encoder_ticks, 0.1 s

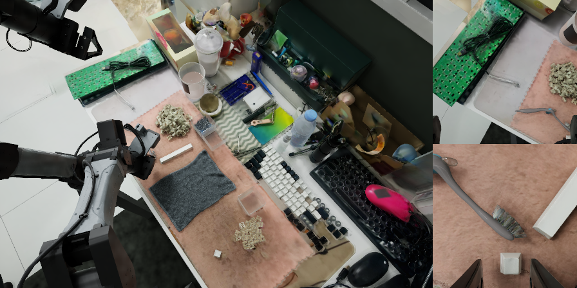R joints 71 120 85 -39 11 38, 178 188 30, 28 19 -94, 53 -85 -2, 36. L joints 46 76 98 -85 5 12, 200 417 308, 38 26 -89, 55 -84 -1, 98. Camera 225 -132 785, 20 31 -93, 84 -55 0
2856,3418,3016,1604,2179,2480,36,2573,2918,3160,1086,2108,2183,98

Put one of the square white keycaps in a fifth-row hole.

2864,3406,2975,1650,2204,2487,36,2573,2918,3160,1086,2108,2183,98
